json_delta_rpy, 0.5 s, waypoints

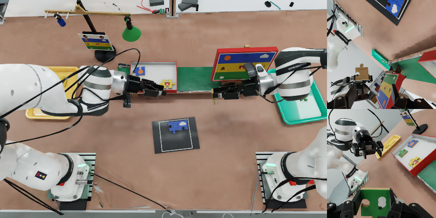R 305 -175 248, -2 95 -30, 71 -20 -67, 51. L 326 53 240, -6 -93 -36, 73 21 -65, 62. Camera -39 29 1042, 32 3 -95, -1 -100 -3

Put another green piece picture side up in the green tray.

{"right": {"position": {"x": -5.0, "y": -119.8, "z": 9.9}, "rotation": {"roll": -15.4, "pitch": -13.0, "yaw": 10.1}, "grip": 0.12}, "left": {"position": {"x": 36.3, "y": -2.0, "z": 5.1}, "rotation": {"roll": 19.0, "pitch": -10.7, "yaw": -8.2}, "grip": 0.69}}
